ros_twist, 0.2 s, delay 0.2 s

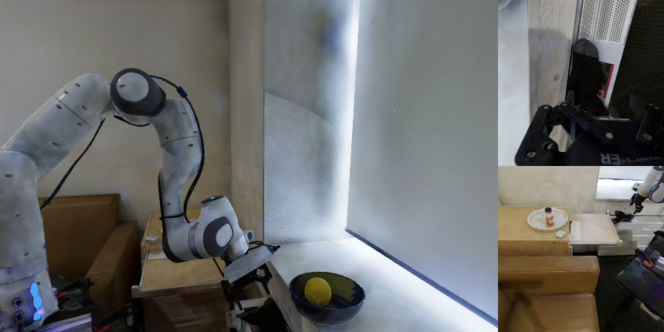R 487 -335 123, 28 -24 -93, -79 49 -36, 89. Camera -202 -839 644, 78 61 -13, 61 -79 2

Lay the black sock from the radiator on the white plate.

twist: {linear: {x: 0.036, y: -0.036, z: -0.097}, angular: {x: -0.03, y: -0.03, z: 0.01}}
gripper: {position: 0.089}
